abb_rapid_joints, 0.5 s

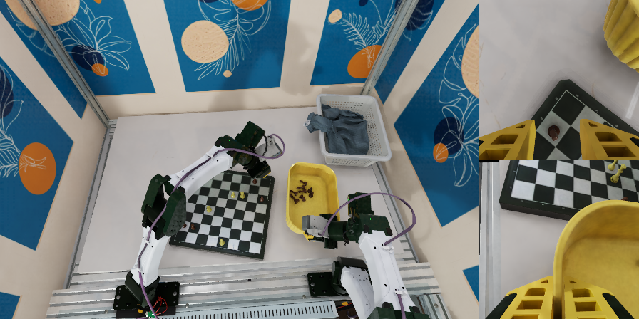R joints -10 45 28 -62 -47 -93, 142 -209 103, 26 70 -67, 96 -15 22, 5. L joints -43 126 112 -46 11 20, 379 -91 124, 23 -48 -85, -91 -41 -2, 30. Camera -138 4 954, 55 -1 -83, -5 -100 -2
T_ROB_R: MoveAbsJ [-10.2,45.2,28.1,-62.3,-47.3,-93.3], vmax, fine, tool0;
T_ROB_R: g_MoveTo 5.0;
T_ROB_L: MoveAbsJ [-43.1,126.0,112.3,-46.0,10.7,20.4], vmax, fine, tool0;
T_ROB_L: g_MoveTo 29.6;

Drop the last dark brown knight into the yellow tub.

T_ROB_R: g_MoveTo 0.0;
T_ROB_L: MoveAbsJ [-42.2,125.6,106.3,-43.7,8.8,20.8], vmax, fine, tool0;
T_ROB_L: g_MoveTo 29.9;
